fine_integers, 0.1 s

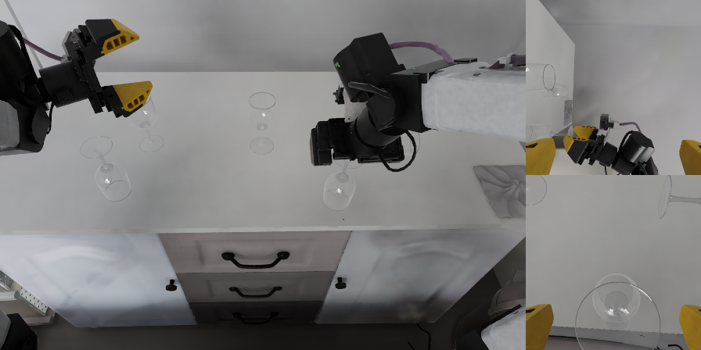R 343 -162 139, 48 3 -88, 6 -100 0, 81. L 422 177 262, 49 -87 -1, 2 0 100, 81. Camera -80 -5 602, 63 -2 -78, -2 -100 1
34326,-16232,13930,-30277,-918,-7699,8113,42180,17750,26218,15383,4135,3892,8088

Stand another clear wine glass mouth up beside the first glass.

34303,-16320,13037,-30377,-828,-7706,7220,42177,17749,26213,15396,4145,3902,8204
